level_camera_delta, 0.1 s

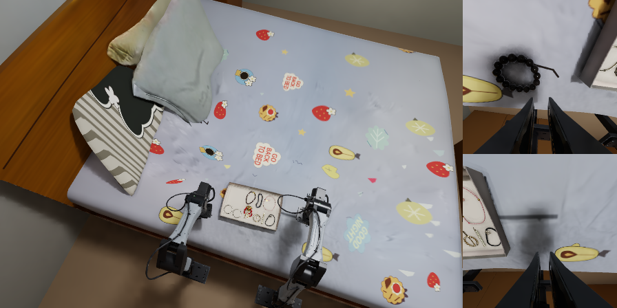R 348 1236 235, -2 100 -1, 95 1 -32, 16. L -146 1276 276, -1 100 0, 100 1 -10, 23. Camera 1375, 0 90 43, 100 0 0

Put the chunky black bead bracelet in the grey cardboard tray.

R500500500500500500499 L491493496501502499501
